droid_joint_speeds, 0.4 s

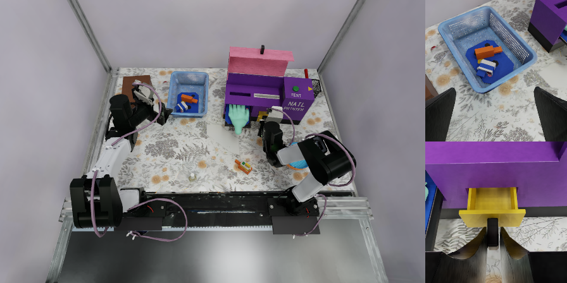R joints 25 93 21 55 30 9, 368 -221 74, 96 -10 -25, -10 -99 0, 12. L joints 2 66 38 14 35 8, 360 224 211, 81 -55 -21, -56 -83 0, 92. Camera -193 41 940, 47 -2 -88, -1 -100 2

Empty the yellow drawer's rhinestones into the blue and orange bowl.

[-0.07, 0.13, 0.15, -0.03, -0.05, -0.03, 1.00, 0.00, 0.00, 0.00, 0.00, 0.00, 0.00, 0.00]
